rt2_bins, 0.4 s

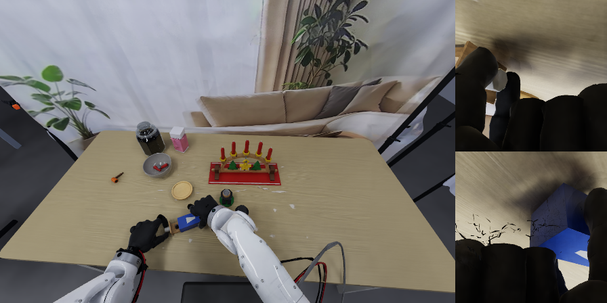R 364 100 19, -17 48 -86, -94 -35 -1, 44, tips 2 -118 208, 14 -167 199, -4 -128 129, 4 -129 100, 23 -132 101. L 317 223 20, 29 -71 -65, 93 37 1, 13, tips -7 150 190, 0 161 181, -21 138 96, -6 135 87, 11 128 81. Camera 90 -17 708, 67 1 -74, 1 -100 -1

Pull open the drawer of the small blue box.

0 128 128 128 128 128 128 181 128 128 128 128 128 128 128 128 128 128 128 128 128 128 128 120 148 128 128 128 128 255 128 128 128 128 128 128 128 128 128 128 128 128 128 128 128
